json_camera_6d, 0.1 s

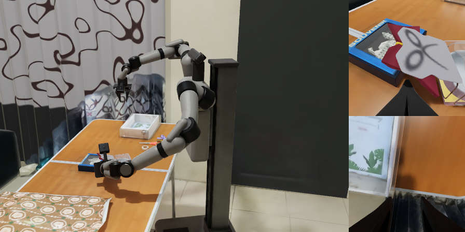R -300 -93 2204, 0 94 34, -100 0 0, 34. L -317 231 1694, -29 5 96, 95 -12 30, 0. Base. Camera 838, 0 -94 -34
{"right": {"position": [-0.300, -0.093, 2.204], "rotation": [0.000, 0.338, -0.941, -1.000, 0.003, 0.001], "gripper": 0.034}, "left": {"position": [-0.317, 0.231, 1.694], "rotation": [-0.129, -0.992, 0.013, 0.948, -0.120, 0.296], "gripper": 0.000}, "base": [0.000, 0.000, 0.000]}

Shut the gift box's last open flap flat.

{"right": {"position": [-0.300, -0.093, 2.204], "rotation": [0.002, 0.337, -0.941, -1.000, 0.004, -0.001], "gripper": 0.034}, "left": {"position": [-0.319, 0.226, 1.702], "rotation": [-0.130, -0.991, 0.012, 0.949, -0.121, 0.289], "gripper": 0.000}, "base": [0.000, 0.000, 0.000]}
